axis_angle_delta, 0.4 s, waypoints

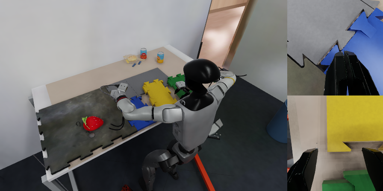R 236 -120 55, 13 57 -81, 99 -11 9, 59. L 380 205 63, 43 -47 -77, -73 -68 0, 2. Camera -354 467 828, 63 -35 -69, -48 -88 0

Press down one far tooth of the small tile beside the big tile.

right gripper: 6.0
left position: 1.5 -7.1 -3.2; rotation: -0.07 0.29 -0.95 0.9; gripper: 0.1
